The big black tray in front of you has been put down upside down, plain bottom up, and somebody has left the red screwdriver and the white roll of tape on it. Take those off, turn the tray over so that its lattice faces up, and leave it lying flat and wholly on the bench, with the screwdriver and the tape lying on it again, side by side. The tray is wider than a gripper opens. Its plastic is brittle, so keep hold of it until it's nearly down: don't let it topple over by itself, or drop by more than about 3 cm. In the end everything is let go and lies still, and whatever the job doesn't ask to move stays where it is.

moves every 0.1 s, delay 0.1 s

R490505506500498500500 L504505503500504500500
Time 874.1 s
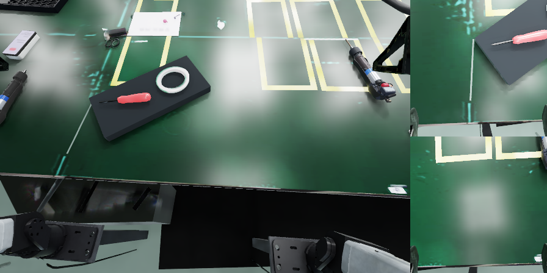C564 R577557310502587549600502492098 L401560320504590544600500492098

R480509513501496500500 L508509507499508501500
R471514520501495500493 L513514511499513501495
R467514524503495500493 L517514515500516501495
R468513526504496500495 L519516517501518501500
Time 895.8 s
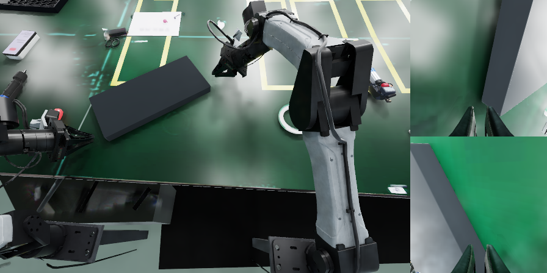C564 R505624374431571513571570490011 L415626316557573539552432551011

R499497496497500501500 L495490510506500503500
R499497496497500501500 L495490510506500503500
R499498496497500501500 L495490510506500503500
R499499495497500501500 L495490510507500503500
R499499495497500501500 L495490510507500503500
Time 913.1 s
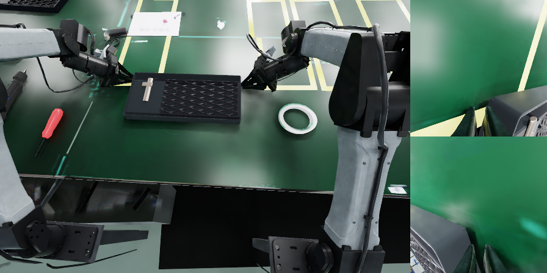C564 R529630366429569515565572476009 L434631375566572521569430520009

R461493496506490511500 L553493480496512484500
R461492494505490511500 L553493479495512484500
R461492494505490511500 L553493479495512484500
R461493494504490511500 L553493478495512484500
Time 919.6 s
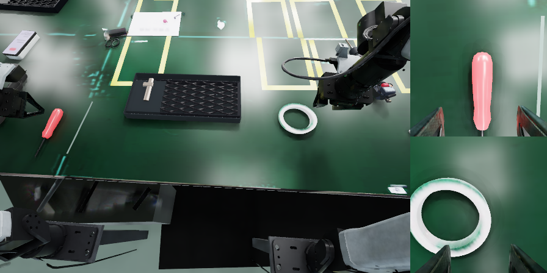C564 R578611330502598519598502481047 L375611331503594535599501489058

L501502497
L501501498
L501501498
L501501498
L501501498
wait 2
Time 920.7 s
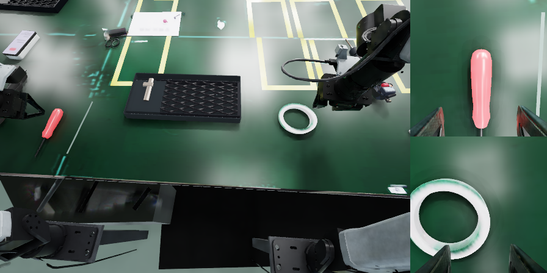C564 R578613330502598520598502481047 L376612330503594534599501489058

R505536503 L502537507497501499500
R503533505 L501532509
R502528505 L501527509
R501522506 L501522509
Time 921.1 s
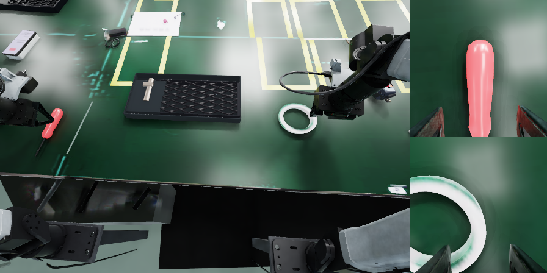C564 R580621329502598519598501481047 L376622330504595530599499489058

R501520505 L501522509
R500519502 L502520508
R500519501 L502517507
R499518501 L502515507
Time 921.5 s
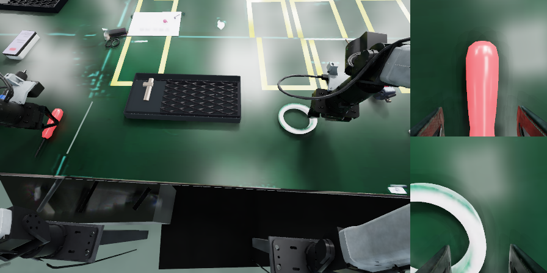C564 R580625330503598521598501481047 L376626330504595531599500489058

R499517500 L503515505
R499518500 L503516504
R499518499 L503516504
R499518499 L503515504
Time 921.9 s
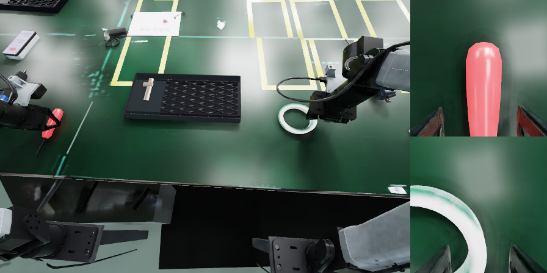C564 R580627330503598521598501481047 L375629331503595531599500489058

R499515499 L503513504
R499512499 L503511504
R499511499 L503509504
R499511498 L503509504
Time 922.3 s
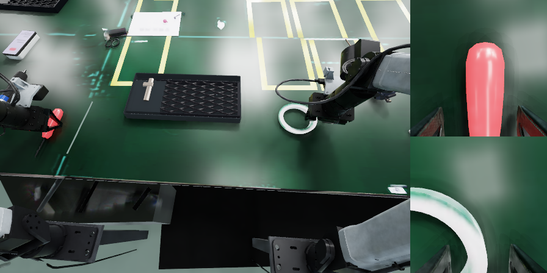C564 R580629331503598521598501481047 L375630331503595532599500489058

R499511498497500500500 L504508503
R499511497497500500500 L504508503
R499510497496500500500 L504508503
R498510497496500501500 L504508503
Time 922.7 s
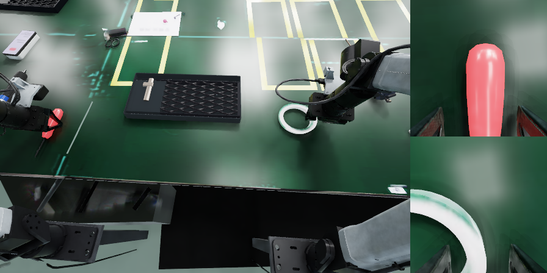C564 R580629331503598522598501481047 L375630331503595532599500489058

R498510498497500501500 L504508503
R498510498497500501500 L503507502
R498510498497500501500 L501504502
R498510498497500501500
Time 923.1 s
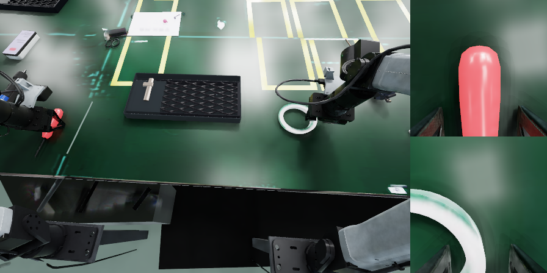C564 R581629331504598522598500481047 L376632332504595531599500488058

R498510498497500501500
R497510498497500501500
R498508498497500501500
R498504499
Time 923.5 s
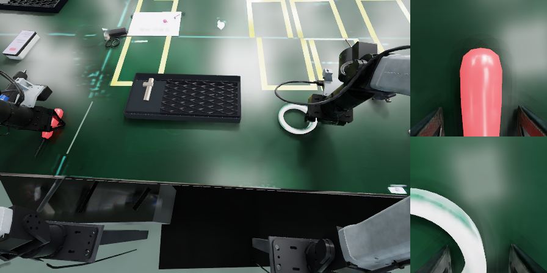C564 R580631330503598520598500481047 L376632332504595531599500488058

R498503499
R498503499
R498503499
R498503499
R498503499
R499503499
R499503499
R499503499
R499503499
R499503499499500501463 L500501499499500500460
R499503499499500501463 L500501499499500500460
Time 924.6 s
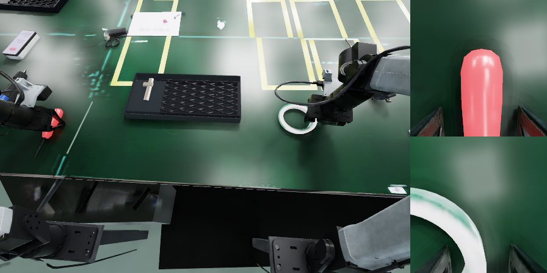C564 R580631330503598520598501481039 L376632332503595532599500489049

R499503499499500501480 L502501498499501499477
R499503498498500500493 L502498497499501499492
R499503498498500500493 L502498496498501499492
R499503498498500500493 L502498496499501499492
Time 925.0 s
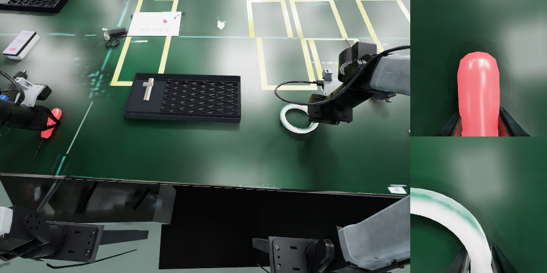C564 R580631331503598520598501481018 L376632333503595532599501489025

R500503498 L502498496
R500503498 L502498496
R500503498 L502498496
R499503498 L502499496
R499503498 L502498496
R500503498 L502498497
R500503498 L502498497
R500503498 L502499496
R500503498 L502499496
R500503498 L502498497
R500503498 L502498497
R499503498 L502498497
R499503498 L502499496
R500503498 L502498497
R500503498 L502498497
R500503498 L502498498
R500503498 L501498498
R500503498 L501498498
R500503498 L501498498
R499503498 L501498498
R499503498 L501498498
R499503498 L501498498
R500503498 L501498499
R500503498 L501498499
R500503498 L501498500
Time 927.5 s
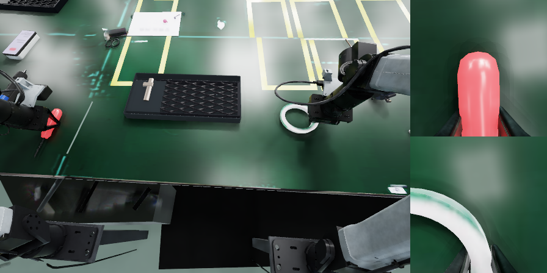C564 R580631331503598520598501481018 L376632332503595531599501488025

R500503498 L501498500
R500503498 L501498500
R500503498
R500502498 L500498501
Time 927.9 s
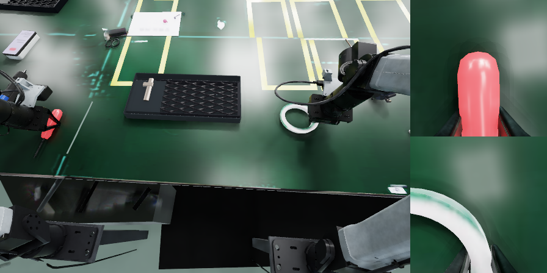C564 R580631331503598520598501481018 L376632332504595531599500488025

R500503498 L499498501
R500503498 L499498502
R499491498 L499483502
R499479498 L499469502501500500490
R500464498 L499452503502501500490
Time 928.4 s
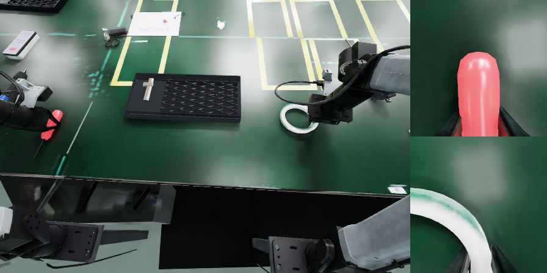C564 R580631330503598519598501481018 L377631330505596528599498488025

R501452501 L497438510505502502490
R498447502 L510444514505504502490
R494445502 L524457514504506502490
R493453499 L530474511502506501490
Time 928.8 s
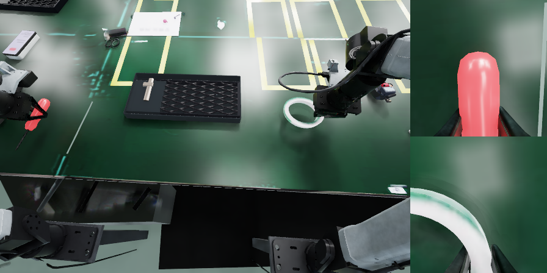C564 R581622331503599517598501481018 L378616332506596529599499485025

R482465501 L534484513502506501490
R473474503 L533486517504504502490
R466478507 L535486523506504503490
R474479508503502500490 L524486522507502503490
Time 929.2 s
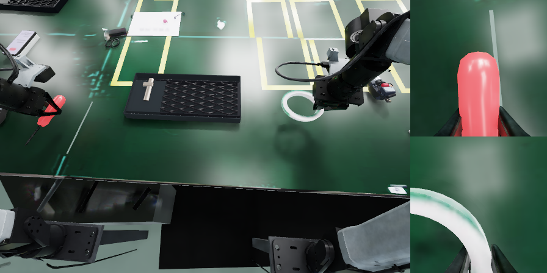C564 R575615332503599516599500483018 L392614332511597524597496474025

R475482510504503500490 L523486524507501503490
R473486510503504500490 L525488525507501503490
R467488513503503500490 L532489528507503503490
R472490511502502500490 L527492525506502502490
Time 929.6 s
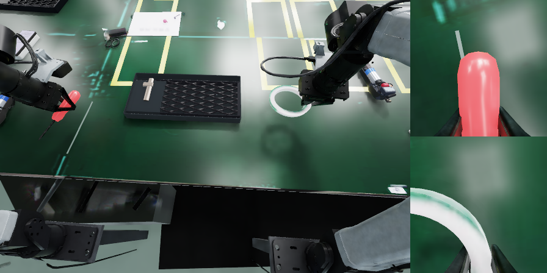C564 R566612334502599517599500483018 L403612335512596524595496468025

R474492511502503500490 L526495525506501502490
R474492511501504499490 L527496526506501502490
R468491513502503499490 L533495529506502503490
R472491511502502500490 L528494528507502502490
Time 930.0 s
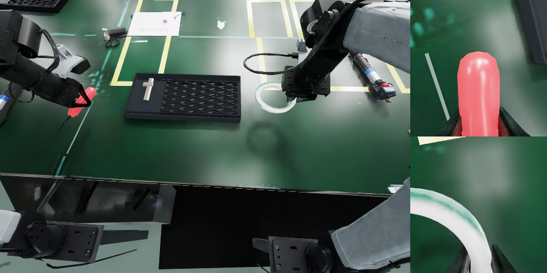C564 R556612338503599517599500483018 L413612338513596523592496461025

R473491509502503500490 L528494527507502502490
R474491510502504500490 L530495527507502501490
R469491513502504499490 L536494530507503501490
R473492510 L531495527506502501490
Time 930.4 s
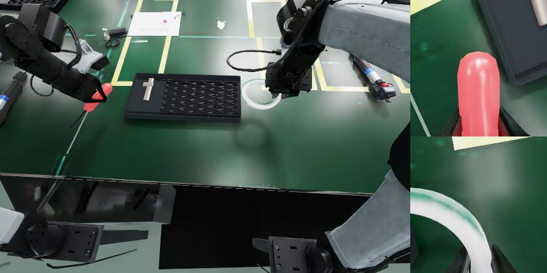C564 R547612341503598517599500483018 L424612342515596522589497455025

R473492509 L531495526506502501490
R473491510501503500490 L532495526506502501490
R469491513502503500490 L538496528506503501490
R473491509 L532496524506502501490
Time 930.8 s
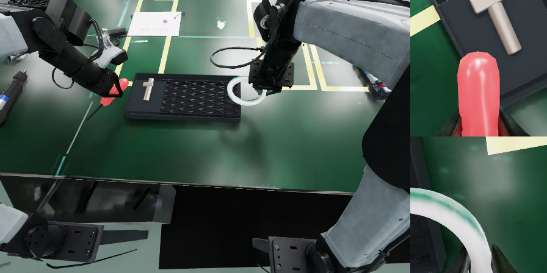C564 R537612344503598517598500483018 L435612346516596522586497449025

R473492507 L532496523505502501490
R473492508501503499490 L533496524505502501490
R468492512501503499490 L540497527505503500490
R474493508 L534498522505503500490
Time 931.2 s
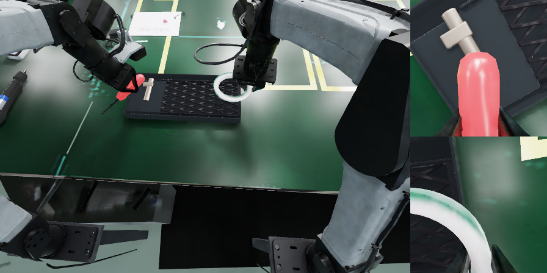C564 R528612348502598518598501483018 L446612350517596521583498444025

R478495505 L533498521505503500490
R481496504 L534497522505503500490
R479497507 L542497526505504500490
R482497505 L535498521505503500490
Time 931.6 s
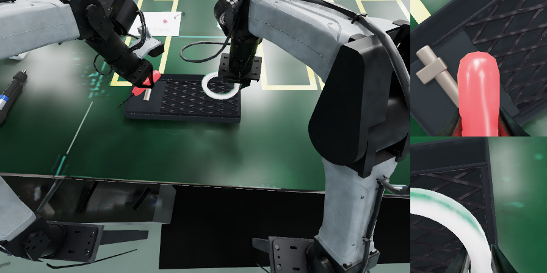C564 R520613350503598517598501482018 L458612354519596520579498438025

R488504502 L534503519504503500490
R494509501 L532507518504503500490
R496509502 L529507520505502500490
R497514502 L522515516505501500490
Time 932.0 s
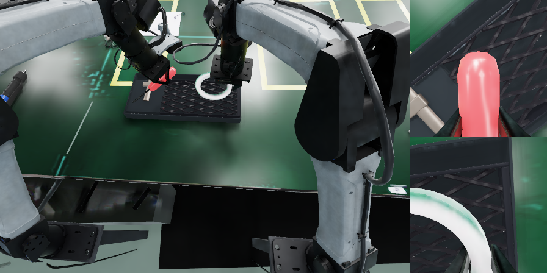C564 R516615351503599517598501482018 L468613357520596519574498433025

R497515502 L512519513504499500490
R497513502 L507520515505498500490
R497510503 L505522515505497499490
R497507503 L505522514505497500490
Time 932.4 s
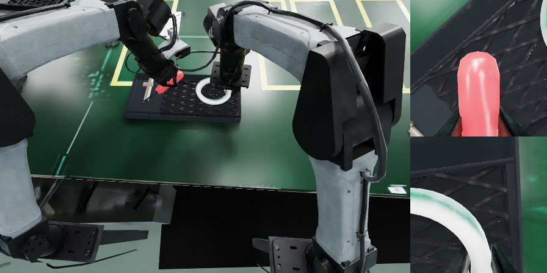C564 R516621351503599516598500481018 L471617357520596518573497432025

R497504503 L505517514506497499490
R497504502 L506514516506497499490
R498504502 L506513515506498499490
R498504501 L506511515506498499490
